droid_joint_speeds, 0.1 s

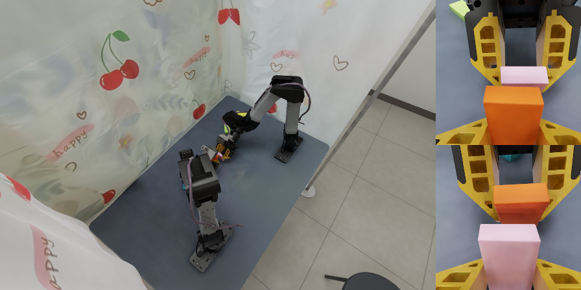R joints 30 100 33 18 -49 -40, 231 -29 35, 0 87 -49, 100 -1 -2, 30. L joints -31 101 34 22 49 38, 239 23 45, 2 -88 -47, -100 -1 -2, 29. Camera -150 456 919, 39 -47 -79, -77 -64 0

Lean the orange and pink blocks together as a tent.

[0.00, 0.02, 0.00, 0.01, 0.00, 0.00, 0.75, -0.03, 0.07, -0.04, 0.13, -0.02, -0.03, 0.77]
